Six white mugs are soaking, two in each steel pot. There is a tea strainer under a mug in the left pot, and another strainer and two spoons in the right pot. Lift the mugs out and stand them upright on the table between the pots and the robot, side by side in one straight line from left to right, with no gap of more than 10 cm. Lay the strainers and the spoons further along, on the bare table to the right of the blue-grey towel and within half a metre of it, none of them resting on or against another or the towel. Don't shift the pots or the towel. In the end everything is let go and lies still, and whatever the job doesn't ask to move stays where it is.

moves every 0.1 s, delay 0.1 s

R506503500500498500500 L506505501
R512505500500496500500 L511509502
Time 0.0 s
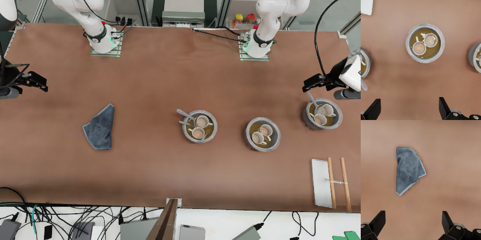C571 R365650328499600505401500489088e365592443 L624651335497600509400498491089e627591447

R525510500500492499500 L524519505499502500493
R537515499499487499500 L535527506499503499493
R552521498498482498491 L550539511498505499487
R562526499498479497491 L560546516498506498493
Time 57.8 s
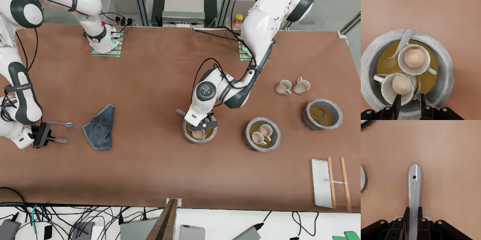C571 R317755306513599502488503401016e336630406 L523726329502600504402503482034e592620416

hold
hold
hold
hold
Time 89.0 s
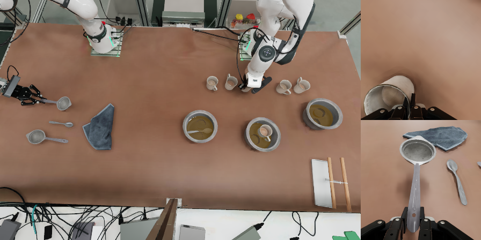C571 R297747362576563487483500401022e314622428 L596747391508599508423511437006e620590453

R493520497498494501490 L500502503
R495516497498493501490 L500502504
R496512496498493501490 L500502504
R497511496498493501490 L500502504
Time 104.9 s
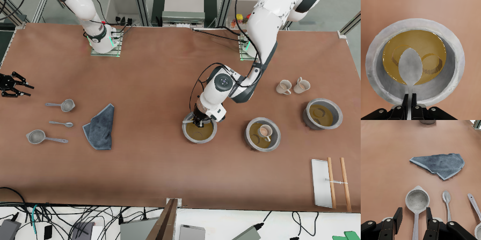C571 R306712360574567492491498400041e326604441 L516724328479597492509494401009e596613420

R594483498502505506500 L430464545505517510492
R597483500502505507500 L430465543504516510492
R597484500502505507500 L432467539504516510492
R596484501501505507500 L441472532503514509492
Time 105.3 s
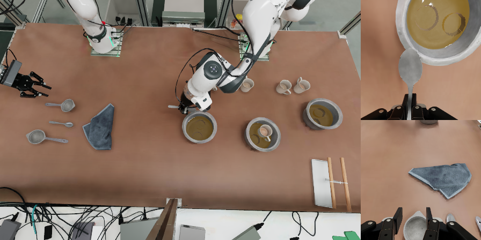C571 R333709359570571493491499400041e343594446 L496714343469595501494499400009e595611423

R595485500501506507500 L449476526502512509492
R593485500501506507500 L461483516501509507492
R592485499501505507500 L469488509501507506492
R591485498501505506500 L479494502501505504492
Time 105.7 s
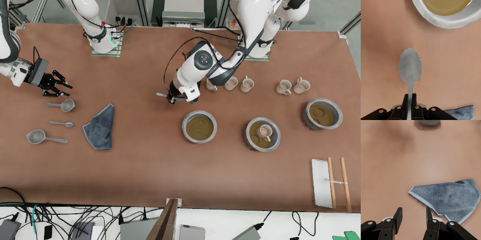C571 R362706358564577493489500401041e360589456 L482706353463593506484500401009e593611425

R591485497501505506500 L485498497501503503492
R591485496501505506500 L489500494500502502492
R591484496501505506500 L489501494
R592484495501505505500 L490501494
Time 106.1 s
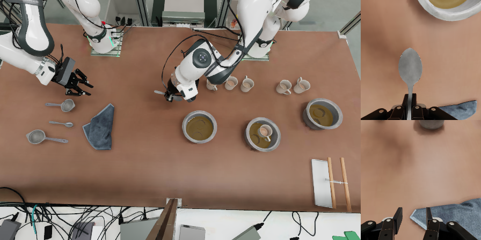C571 R390703358557582493488500401041e372587464 L481705355462592507482500402009e593611425

R593483495501505505500e516501516 L490501494
R593483494501505504500e510501508 L490502494
R595482493501505504500 L491502495
R595481491501504504500 L494502497
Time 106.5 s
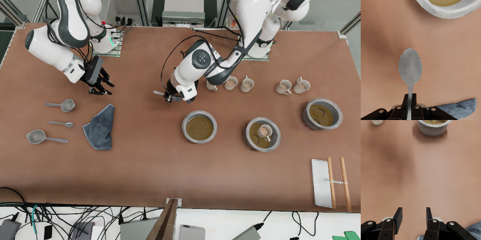C571 R417700358550586492485500401041e378588470 L479705354461592507481500402009e593612424

R595482490502503504500 L497501499
R592484488503502504500
R591486486504502502500 L501498501
R582489484504502499500 L502498501
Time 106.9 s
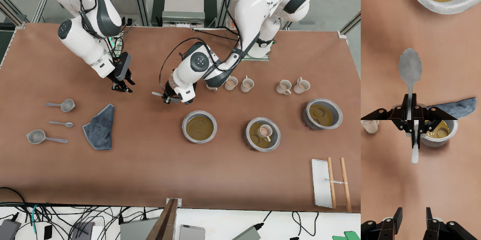C571 R443695359540591489482496402041e381588469 L477706353460591508481500402009e592613423

R574491484505501497500 L502498501
R558493484505501496500 L502499501
R547493485505501495500 L502499501
R533494487505501494500 L502499501
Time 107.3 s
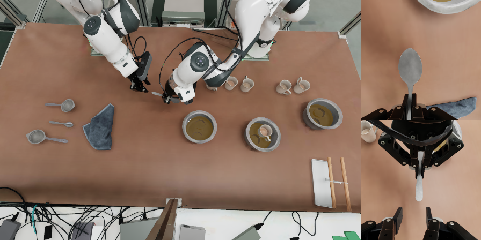C571 R460694358536593489481496402041e379589460 L477706353460591508481500402009e592613423

R523494489504501495500 L502499501
R516494491503501496500 L502499501
R513494492503501496500 L502499501
R513494493502501496500 L502499501
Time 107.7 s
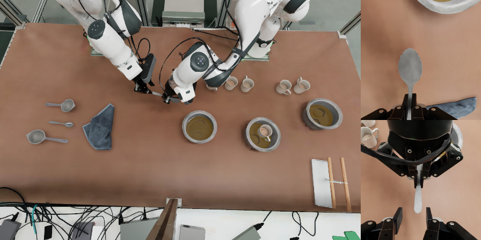C571 R464694357537592491482498402041e377590454 L477706353460591508481500402009e592613423

R513494494502501496500 L502499501
R512495494502501497500 L502499501
R508497496502501498500 L502499501
R505499498 L502500501
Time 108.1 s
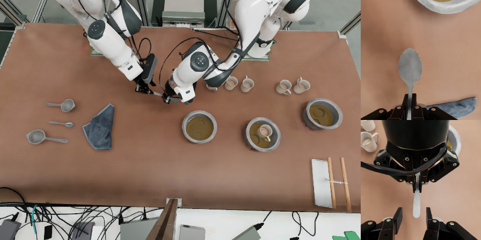C571 R466692356539592491480499402041e376590452 L477705353460591508481500402009e592613423

L502500501
L502501501
R498500502 L502501501
R497499502 L502501501
